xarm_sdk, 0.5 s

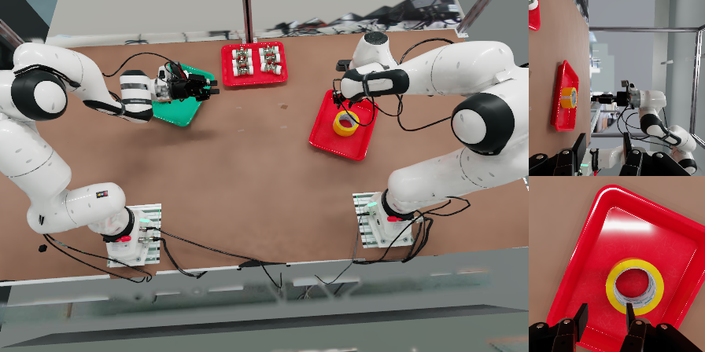R 420 -389 168, 2 0 -100, -4 -100 0, 46. L 480 136 264, -1 -100 0, 0 -1 100, 46. Camera -226 -9 1128, 35 -2 -94, -7 -100 -1
right.set_servo_cartesian([419.8, -388.6, 167.8, 179.9, -0.9, -2.2])
right.set_gripper_position(440)
left.set_servo_cartesian([480.0, 135.8, 264.3, 90.3, 0.1, -0.7])
left.set_gripper_position(442)

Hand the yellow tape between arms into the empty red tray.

right.set_servo_cartesian([415.7, -388.7, 166.4, 180.2, 0.3, -0.6])
right.set_gripper_position(441)
left.set_servo_cartesian([480.0, 135.8, 264.3, 90.3, 0.2, -0.7])
left.set_gripper_position(436)
